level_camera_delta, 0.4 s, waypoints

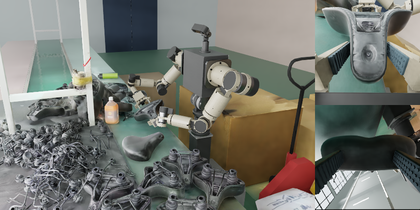R -86 793 2106, 45 33 -83, 84 -46 28, 76. L -19 796 1905, -14 26 95, 85 -46 25, 59. Camera 884, 0 34 94, 100 0 0

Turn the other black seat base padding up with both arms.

R507477497500508475499 L503478497514499479494
